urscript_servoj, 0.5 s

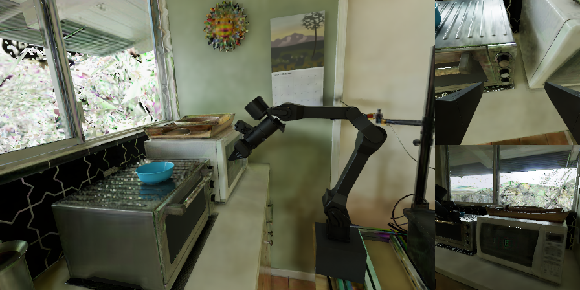R joints 1 70 73 -43 0 1, 353 3 273, 77 0 -64, 0 -100 0, 86. Camera 103 754 499, 38 -90 -22, -92 -37 -7
servoj([0.0101, 1.2157, 1.2776, -0.7585, 0.0058, 0.0099])
rq_move(0)

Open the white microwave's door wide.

servoj([-0.2248, 1.2861, 1.1999, -0.5317, -0.0031, 0.0035])
